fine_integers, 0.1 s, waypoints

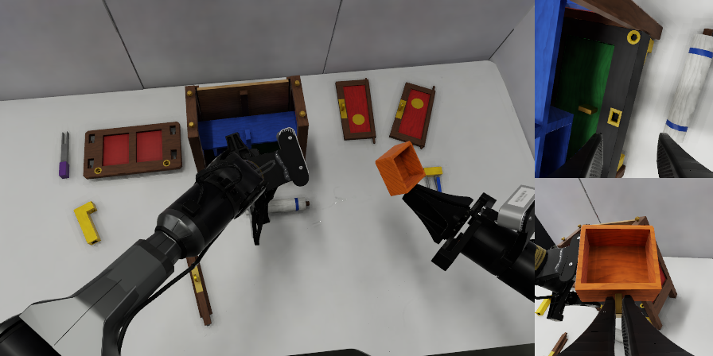R 311 -207 263, 73 66 -18, 56 -73 -39, 4. L 413 1 125, 39 -12 -91, -90 -25 -35, 35. Camera 156 6 760, 37 -4 -93, -9 -100 1
31107,-20742,26308,-19680,-3207,-13923,431,41254,132,12524,-23008,18158,-5854,3486

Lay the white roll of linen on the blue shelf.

31052,-20737,26348,-19624,-3220,-14000,0,40979,54,9284,-22808,18604,-4926,3564
